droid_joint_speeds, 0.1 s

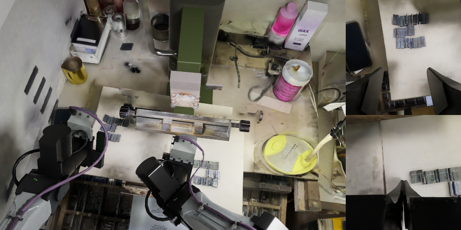R joints 52 86 34 0 47 44, 273 -55 40, 83 -12 -55, -15 -99 0, 0. L joints -5 58 26 -7 6 4, 287 194 84, 77 -16 -61, -20 -98 0, 69. Camera 9 -44 901, 43 2 -90, 9 -100 2

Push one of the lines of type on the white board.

[0.00, 0.00, 0.01, 0.00, 0.00, 0.00, 1.00, 0.00, 0.00, 0.00, 0.00, 0.00, 0.00, 0.20]
